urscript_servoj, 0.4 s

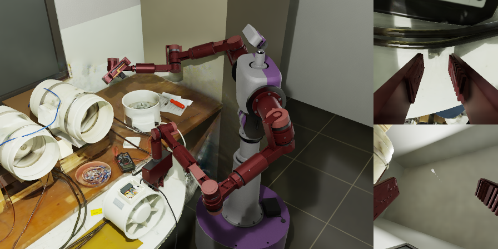R joints -23 69 52 -35 -14 -98 -47, 649 -187 396, -20 82 53, -75 -48 46, 92. L joints 19 63 -14 -95 -74 97 -23, 489 252 -1, -1 1 -100, -67 -75 0, 28. Camera 503 1560 1235, -9 -82 -56, -99 11 0
servoj([-0.4026, 1.2054, 0.9111, -0.6116, -0.2517, -1.7080, -0.8287]) # right
rq_move(0) # right
servoj([0.3284, 1.1000, -0.2526, -1.6525, -1.2913, 1.6981, -0.4020]) # left
rq_move(178) # left

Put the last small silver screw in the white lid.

servoj([0.3396, 1.0993, -0.2443, -1.6492, -1.2780, 1.6894, -0.3985]) # left
